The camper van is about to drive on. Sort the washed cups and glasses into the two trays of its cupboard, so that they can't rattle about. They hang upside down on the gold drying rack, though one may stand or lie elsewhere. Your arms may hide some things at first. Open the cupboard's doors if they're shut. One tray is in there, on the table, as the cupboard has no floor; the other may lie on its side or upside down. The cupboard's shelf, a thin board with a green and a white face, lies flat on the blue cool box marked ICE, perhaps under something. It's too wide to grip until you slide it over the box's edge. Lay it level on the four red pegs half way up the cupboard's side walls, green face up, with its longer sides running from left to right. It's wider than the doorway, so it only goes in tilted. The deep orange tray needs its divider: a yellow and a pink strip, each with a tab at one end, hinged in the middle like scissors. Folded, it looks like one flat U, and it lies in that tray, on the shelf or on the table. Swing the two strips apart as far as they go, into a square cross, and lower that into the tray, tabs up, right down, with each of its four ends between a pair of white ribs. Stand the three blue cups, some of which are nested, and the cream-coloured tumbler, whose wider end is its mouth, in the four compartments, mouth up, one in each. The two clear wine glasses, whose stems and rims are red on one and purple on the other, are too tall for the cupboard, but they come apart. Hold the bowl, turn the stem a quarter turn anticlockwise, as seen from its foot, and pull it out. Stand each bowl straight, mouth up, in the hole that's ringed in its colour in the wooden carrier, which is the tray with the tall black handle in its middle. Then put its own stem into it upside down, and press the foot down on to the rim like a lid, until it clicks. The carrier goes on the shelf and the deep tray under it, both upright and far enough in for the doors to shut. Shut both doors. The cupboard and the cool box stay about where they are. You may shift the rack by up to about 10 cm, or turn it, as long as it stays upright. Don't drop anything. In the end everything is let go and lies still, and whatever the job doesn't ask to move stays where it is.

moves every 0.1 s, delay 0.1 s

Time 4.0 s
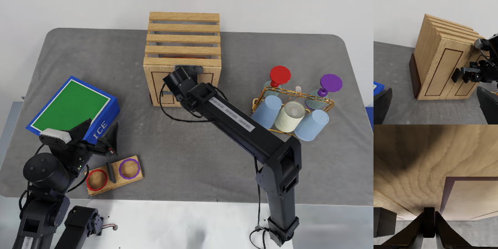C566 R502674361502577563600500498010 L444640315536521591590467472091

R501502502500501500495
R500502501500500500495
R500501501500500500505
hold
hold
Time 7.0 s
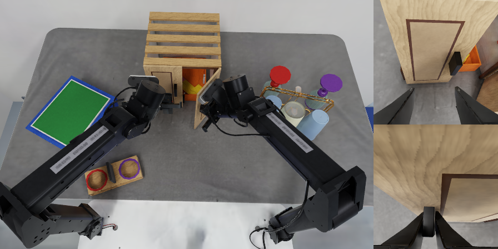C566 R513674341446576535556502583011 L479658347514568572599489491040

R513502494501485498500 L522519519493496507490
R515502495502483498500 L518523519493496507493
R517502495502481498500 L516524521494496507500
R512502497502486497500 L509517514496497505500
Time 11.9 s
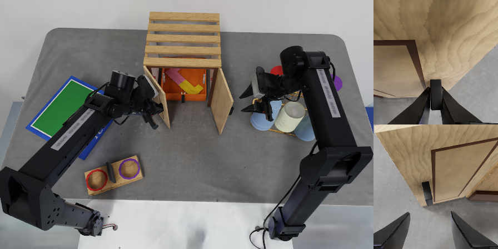C566 R544663340437578500499499600044 L477673342558575531550497413011

L481502493502522502500
L480502494502522502500
L480502496502522503500
L480502497502522503500
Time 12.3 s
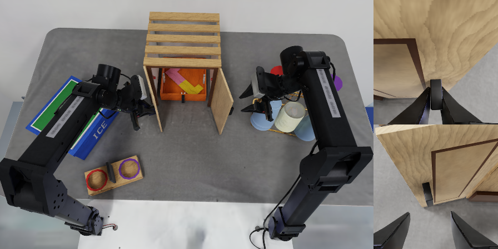C566 R544663340437577500499499600044 L470673339566575512521497402011

L480502499502521503500
L480501500503522502500
L481501501503521502500
L481501502503520502500
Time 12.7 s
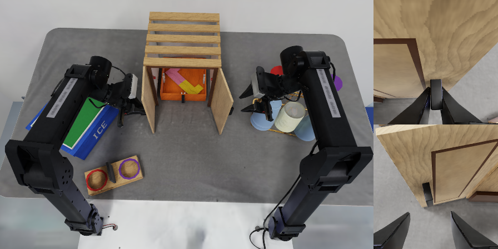C566 R544663340437577500499499600044 L463673339567574494494497400011

L485501503503517502500
L487501503503514502500
L492501502503508502534
L496501501503504502535
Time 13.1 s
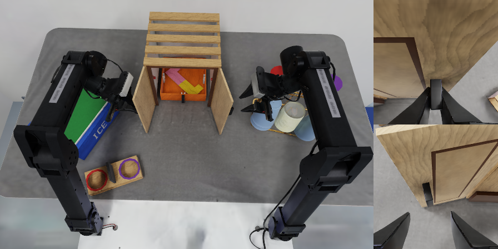C566 R544663340437577500499499600044 L458675341562577485478499403021

L503496498501501499523
L506492496
L506492496499501497500
L507492495499501497500
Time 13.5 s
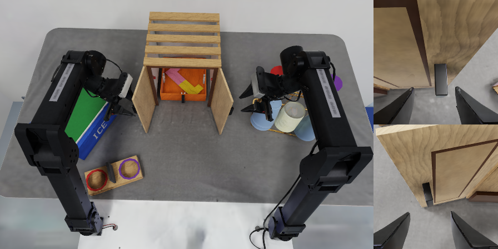C566 R544663340437577500499499600044 L457675342561578485477500403044

L506493496500501497500
L504495498
L502496498
L496491499500496499500
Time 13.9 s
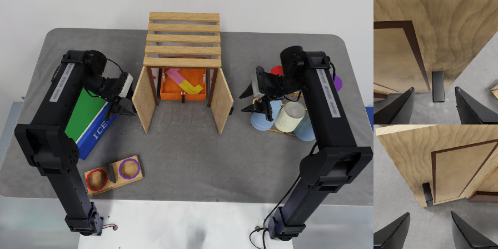C566 R544663340437577500499499600044 L458674341563576485476500403044

L490486500500492500500
L486483500499489500500
L487485500499489500500
L489488500499490499500
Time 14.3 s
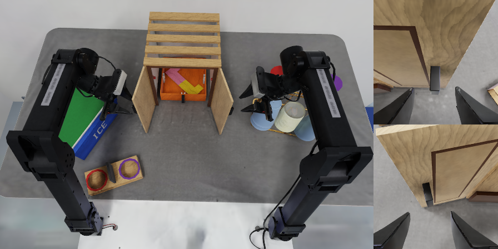C566 R544663340437577500499499600044 L454668341564576492486501401044

L491490500499492499500
L494495501499495500500
L496496501499496500500
L495495501500496500500
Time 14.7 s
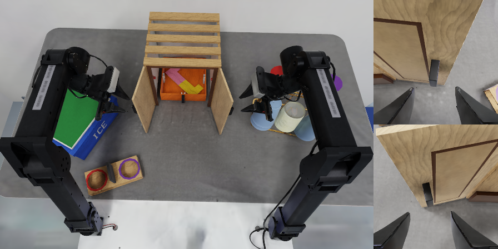C566 R544663340437577500499499600044 L452666341565576495493500400044

L494493501500495500500
L494492501500495500500
L494493501500495500500
L495494501500496500500
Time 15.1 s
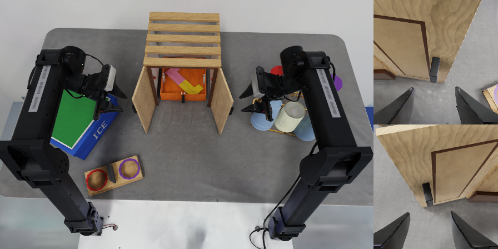C566 R544663340437577500499499600044 L450664341565576499498500400044

L497496501
L499498501
L499499501
L499499502
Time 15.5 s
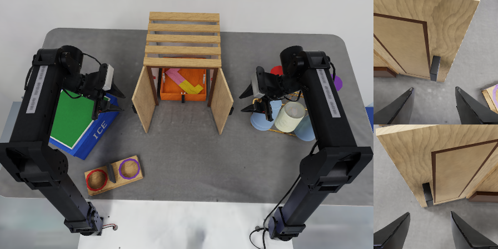C566 R544663340437577500499499600044 L449663341565576499500499400044

L499499502
hold
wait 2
R500491501501504499500
R500481503501508498500
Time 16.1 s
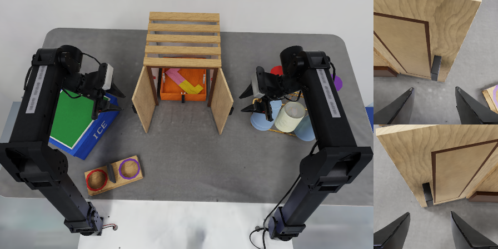C566 R543662340437577501500499600044 L449663341565576500500500400044

R500469505502513496500
R502464505501517494500
R499463504501520493500
R496464504500521493500
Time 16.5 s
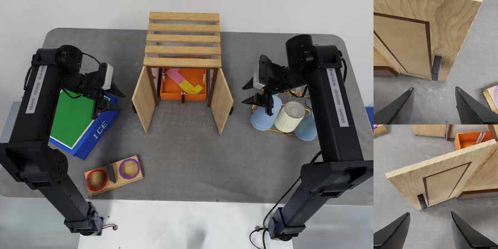C566 R543650341441580513515496599044 L449663341565576500500500400044

R487470506500522494500
R481477507499523494500
R474487509499523494500
R471494511500523495500
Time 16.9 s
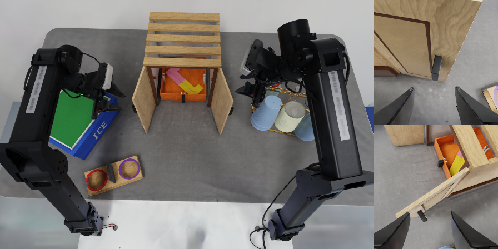C566 R534637342453584528541493591044 L449663341565576500500500400044

R480500511500518496500
R479503513501517497500
R474507514502518497500
R473507513502516498500
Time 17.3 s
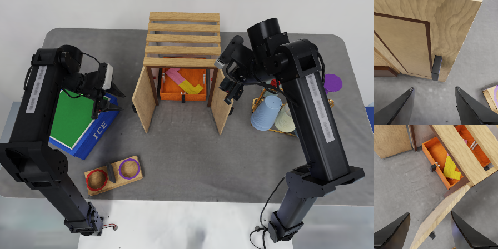C566 R525638344462586534557492582044 L449663341565576500500500400044

R475510515503517499500
R475515517503519499500
R475515516503517499500
R478518516504517500500
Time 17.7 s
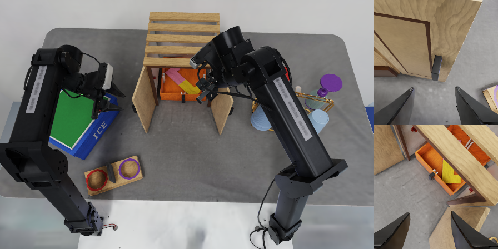C566 R513643346471587540570491571044 L449663341565576500500500400044

R479522516505518500500
R479520516505517501500
R481522516505517502500
R483527516506518502500
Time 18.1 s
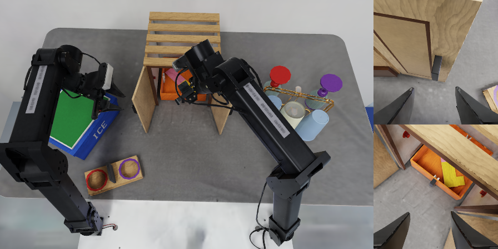C566 R503653350479586547583490555044 L449663341565576500500500400044

R484527516506517502500
R487528516507516503500
R490529516507517504500
R492528516507517504500
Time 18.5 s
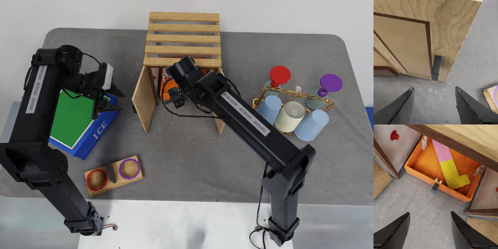C566 R499665352486584552591490540044 L449663341565576500500500400044

R493528516508516504500
R496532517508516504500
R497533517508516504500
R498530516507516504500
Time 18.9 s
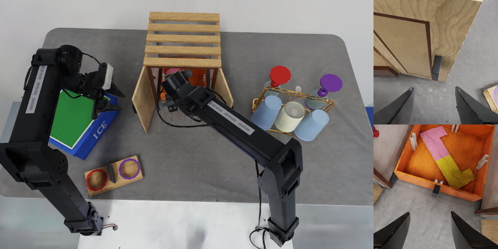C566 R496680355493581558597493521044 L449663341565576500500500400044

R499525515507514504500
R501520513507512504500
R502516512506510503500
R501509511505507501500
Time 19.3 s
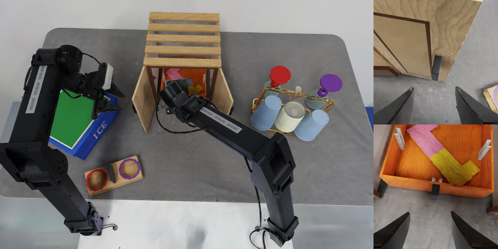C566 R495690358497579562600497508044 L449663341565576500500500400044

R501508510505506501500
R502507509505506500500
R503507508505506500500
R503507507504505500500
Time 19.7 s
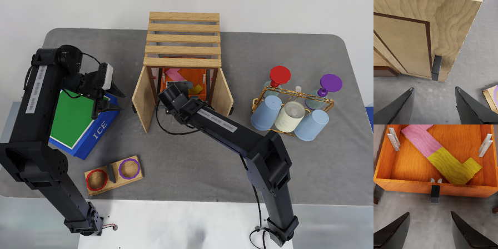C566 R495693359499578563600499504044 L449663341565576500500500400044

R503506507504505500500
R503506508504505500500
R503506508505505499500
R503504507504505499500
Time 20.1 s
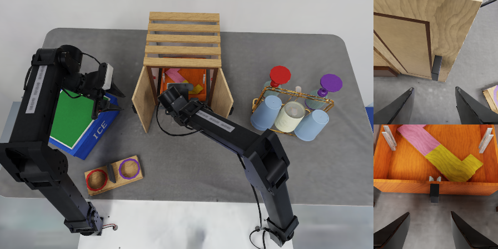C566 R495696360500577564600500500044 L449663341565576500500500400044

R503501506504504499500
R503499505503503499500
R503498505503502499500
R503499505503502498500
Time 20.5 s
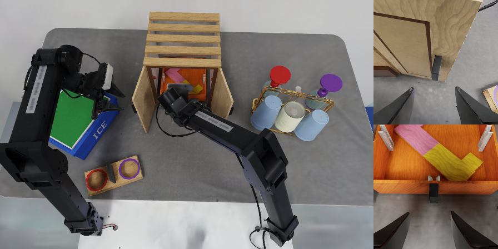C566 R495697360500577564600501499044 L449663341565576500500500400044

R503499505503502498500
R502499504503502499500
R501499503
hold
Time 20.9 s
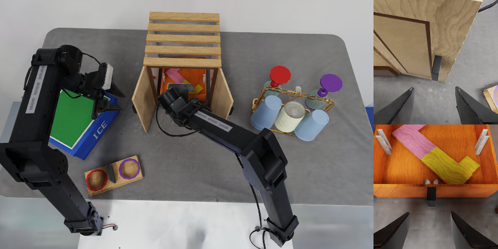C566 R496696361502575566600499497044 L449663341565576500500500400044

hold
hold
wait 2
R500504503
R500509506
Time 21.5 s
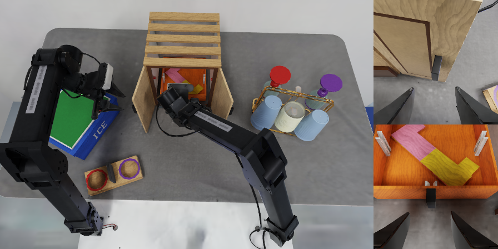C566 R496697361502575566600499497044 L449663341565576500500500400044

R500513510500499500493
R499513513500499500493
R498512514500499501495
R498512513
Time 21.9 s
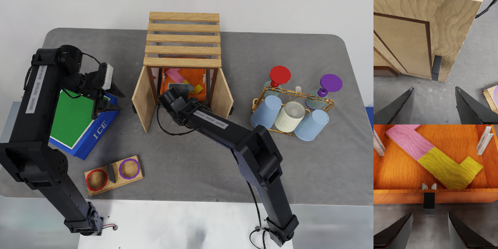C566 R496702365503575567600499496038 L449663341565576500500500400044

R498510510
R498508508
R498504505500498500464
R499501502499499500464
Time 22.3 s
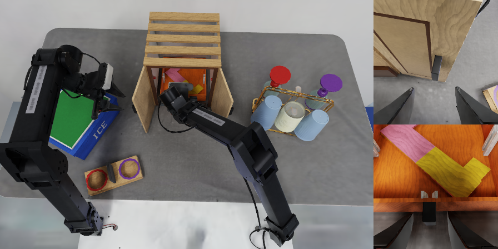C566 R496705368503574567600499496030 L449663341565576500500500400044

R499499501499499501479
R499500500499499501489
R499500500500499501489
R499500500500499501489
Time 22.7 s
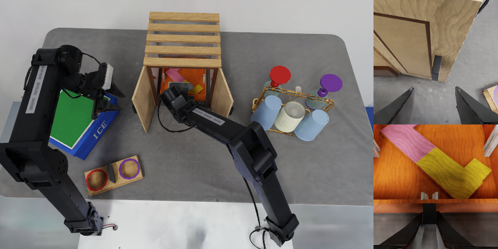C566 R496706369503574567600499497012 L449663341565576500500500400044

hold
hold
L498501501502502503500
L497503502503504507500
R500499496 L494505502504507513500
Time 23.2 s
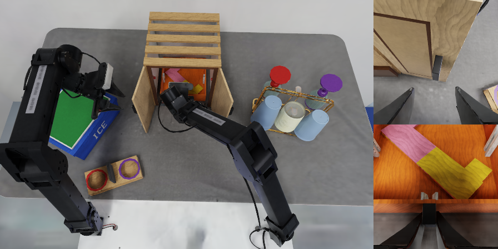C566 R496706369502575567600500497012 L449663342563578501499502400044

R500499491 L493507501505510516500
R500499484 L492506495505511518500
R499499478 L492504491505512519500
R498499471 L494497479506512518506
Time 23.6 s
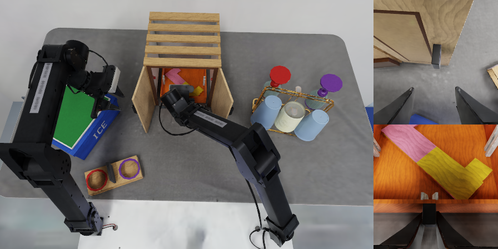C566 R496706365501575566600500498012 L447664341548588499487506401044

R498499467 L496491469507512517506
R499499467 L501489465506511515506
R499499469 L505491465505510512500
R500499473 L507493467503508510500
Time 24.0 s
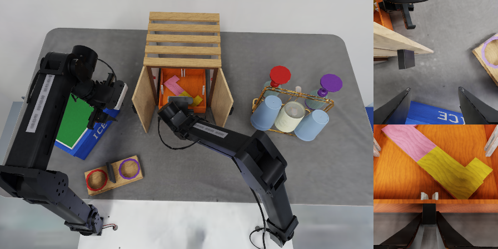C566 R495706352501575566600500499012 L448661328529596502470511405052

R501499473 L513496470502508509500
R501499471500502499490 L520500472502508508500
R501500471 L521502474501507507500
R501500470 L524507482501506506505
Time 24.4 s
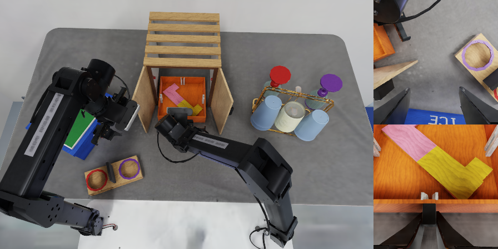C566 R494706343501575566600500499012 L454660318522598501459510409052

R502500470 L528513490500507505505
R502500471 L528515494500507505500
R502500472 L525521501499507504500
R503500471 L524525507499507503500
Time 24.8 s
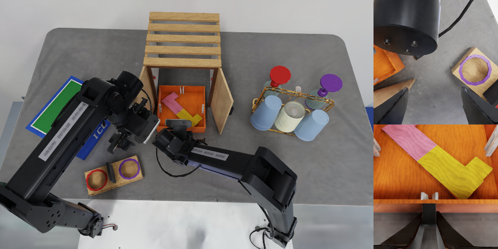C566 R494706331501575566600500499012 L466665313516599497448506415057

R503500470 L524528510499507503500
R503500481 L515517507500505502500
R503500482 L512518509500505501500
R503500478 L514523512500506501500
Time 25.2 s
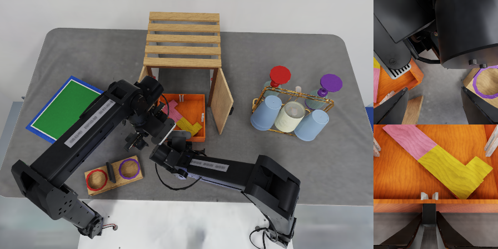C566 R493706323501575566600500499012 L473673316514599494442503418057

R503500471 L519530515499508501500
R503500479 L513521510500507500500
R504500479 L513520511500507500500
R504500475 L515525512499508499500
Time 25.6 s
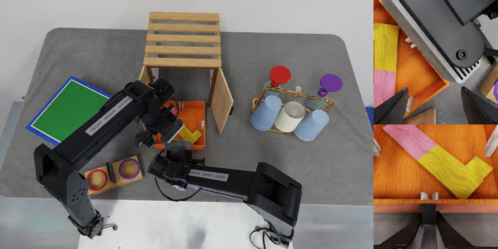C566 R493706314501575566600500498012 L479683320512599491436501423057

R503501471 L516530513498508499500
R503501469 L515527513499508499500
R504501467 L515525512499508499500
R504502470 L510515507500506499500
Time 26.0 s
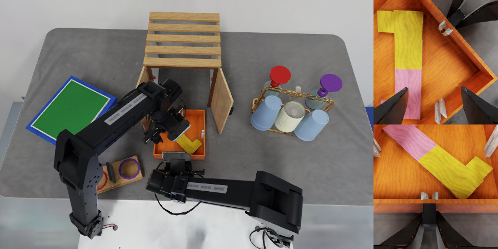C566 R492705303501574567600500498012 L485694325512598487429500429057

R504503476 L504505502500503499500
R505503483
R504503486
R504502491498500499519
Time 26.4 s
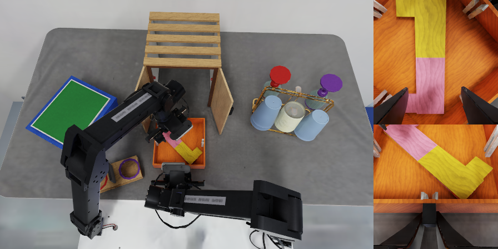C566 R492706297501574568600500498012 L486696326513598487428500430057

R504502494498500499519
R503502497499500499514
R503498500
R503498500
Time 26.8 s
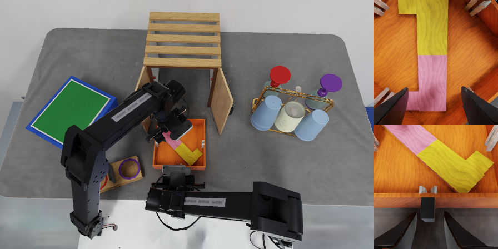C566 R493707295501576565600500498029 L486696326513598487428500431057

R502498500
R502498500
R502493497
R501489494
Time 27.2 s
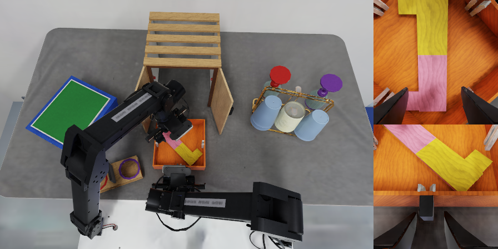C566 R493706294502575566600499498029 L486696326513598487428500431057

R501488491
R501489492
R502491494
R502492495
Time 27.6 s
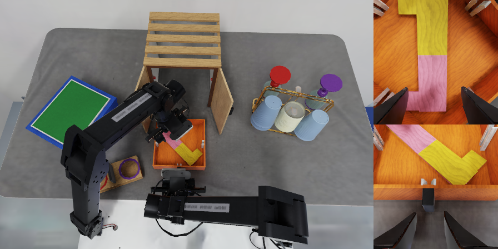C566 R493703291501575566600500498029 L486696326513598487428500431057

R502495497
R501496497
R500495497
R500493496
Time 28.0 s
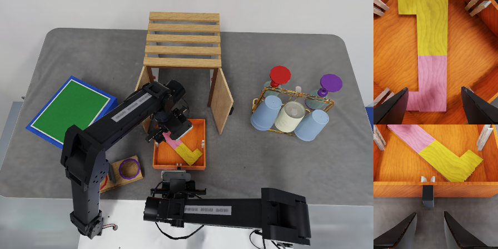C566 R493701289501575566600500498029 L486696326513598487428500431057

R501493496
R502496498
R501498500
R501499501
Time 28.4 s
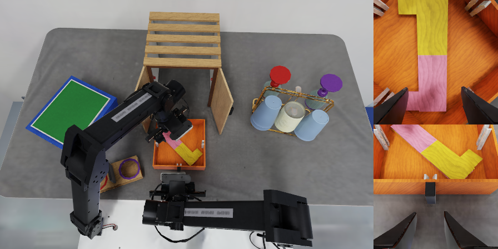C566 R493699288501575566600500498029 L486696326513598487428500431057

hold
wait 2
R499502495497500500500 L502506499
R496506489493500502500 L504512499
R494511481486500504500 L506520498
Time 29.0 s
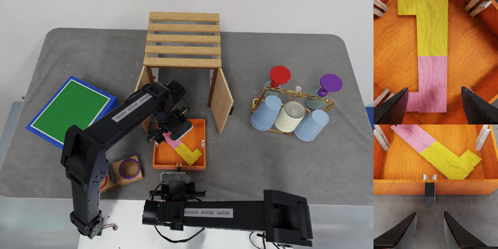C566 R492699288501576565600501498029 L486697326513598487427500431057

R494514476482500505500 L506525498500500500500
R500513475480500506500 L506525498
R507512475479499506500 L505523500
R518508477481498507500 L503518500
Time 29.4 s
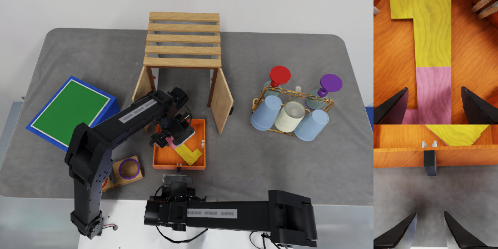C566 R493704279496589546600506497029 L488705324513598487426500433057

R526506479483496508500 L502515500
R518503486488497506500 L501510500
R518500492491496506500 L501508500
R526499495491494507500 L500506500
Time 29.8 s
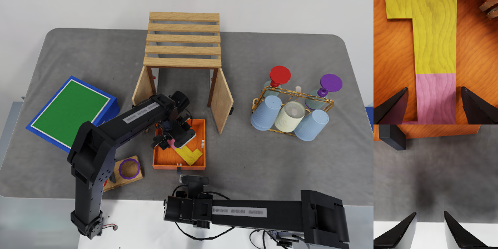C566 R503705273487594531599515497029 L489708324513598487426501432057

R528498497492494507500 L500506499
R525494503492493507500 L500505499
R525490510492493508500 L500505500
R524489512493493508500 L499504500
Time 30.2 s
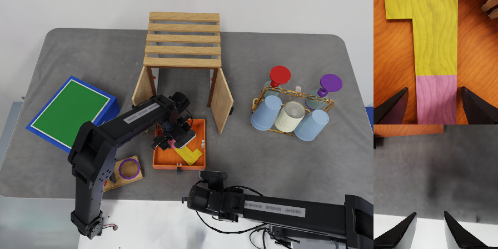C566 R515702276477595521597524499029 L489709324513598487426501432057

R520486514493493508500 L499504500500499501463
R516482517494492509500 L499503500500499501463
R515479519494492509500 L500503501500499501477
R511475519495492510500 L500503501500499501479
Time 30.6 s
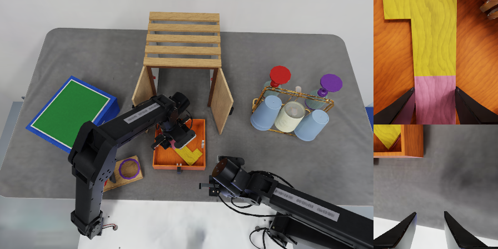C566 R524696283467593513594533500029 L489709324513598487427500432042

R507471518496492512500 L500503501500500501479
R505469517496493513500 L500502501500500500479
R502467516497493514500 L500502501
R500466515498494516500 L500502501
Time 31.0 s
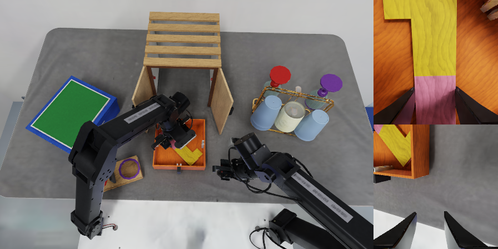C566 R528685292454589507589546501029 L489709324512598486427500432042

R498469513499494515500 L500502501
R496467511500495517500 L500495501
R496463511501495520500 L500487501
R495472507501496516500 L499488500
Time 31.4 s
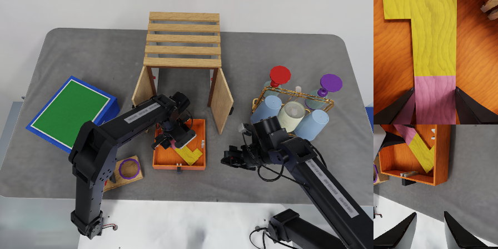C566 R529673298438578505578562502029 L489709324512598487427500432042

R494475505502496517500 L499477499
R494472506503497520500 L499466498
R492470506504497522500 L500457495502501497490
R491473504505497522500 L501455492503502494490
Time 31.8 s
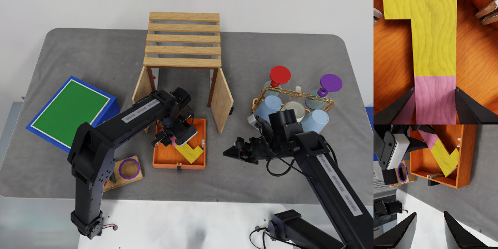C566 R529666300425566506567575503029 L489702325513598487427501432042

R492479503505497517500 L502464492502502494490
R492481503505497515500 L505464490502503492490
R492482503505497516500 L506461488503504490490
R493483502505498516500 L507459487504505488490
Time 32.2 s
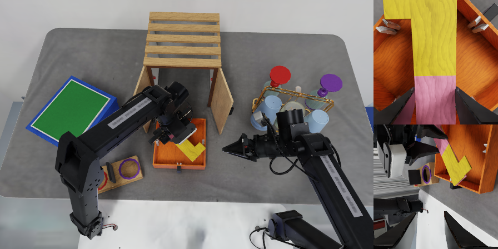C566 R527660301413550507550586506029 L491688323522597493426512434042

R493484502505498513500 L505463486503505489490
R494485502504498511500 L504468487503505490490
R495488501503498509500 L504471488503504491490
R496489500503498508500 L504475490502504492490
